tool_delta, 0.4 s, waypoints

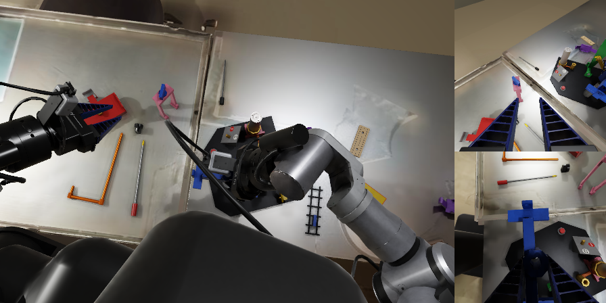R 1 811 147, -53 84 7, 15 0 99, 32. L -249 698 264, 67 52 54, 63 0 -78, 33. Camera 973, 0 97 25, 100 0 0

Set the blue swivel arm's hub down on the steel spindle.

R485496519500497498468 L443476482516463467501
